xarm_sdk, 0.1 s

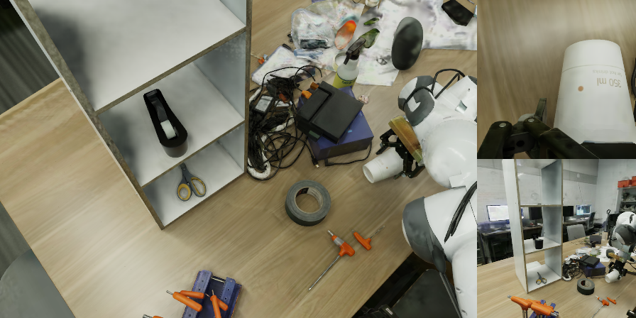R 483 -425 41, 9 43 -90, 97 -23 -1, 88. Camera 361 236 1115, 35 -28 -89, -63 -78 -1
arm.set_servo_cartesian([483.1, -425.2, 41.0, -179.2, -26.3, 76.1])
arm.set_gripper_position(846)

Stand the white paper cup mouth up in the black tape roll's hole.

arm.set_servo_cartesian([482.9, -428.7, 45.0, -179.6, -25.4, 74.8])
arm.set_gripper_position(845)
